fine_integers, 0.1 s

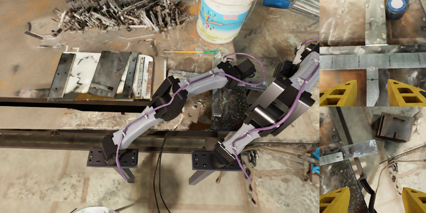R 297 -479 181, 44 -16 -88, -34 -94 0, 56. L 364 -250 64, 64 -6 -76, -13 -99 -3, 31. Camera -197 25 803, 48 0 -88, 3 -100 1
29690,-47859,18094,29265,-5098,7273,5579,36384,-24960,6368,29275,-2110,10739,3137

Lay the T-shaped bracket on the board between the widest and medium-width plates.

29687,-47855,18084,29267,-5099,7270,5650,36689,-25139,2369,29269,-1922,9873,3066
